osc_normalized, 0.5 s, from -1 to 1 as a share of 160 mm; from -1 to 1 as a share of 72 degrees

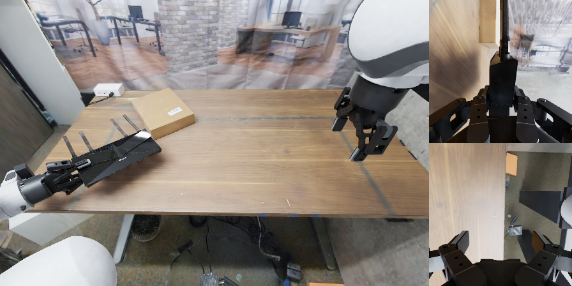R 323 -261 306, -2 -1 -100, -100 0 2, 85. L 403 445 108, 65 -75 -10, 8 -7 99, 30. Camera 16 18 628, 69 2 -72, 1 -100 -2

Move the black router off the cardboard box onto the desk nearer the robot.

[0.000, 0.000, 0.000, 0.000, 0.000, 0.000, -1.00, -0.002, -0.001, -0.185, 0.052, 0.042, -0.002, 1.00]
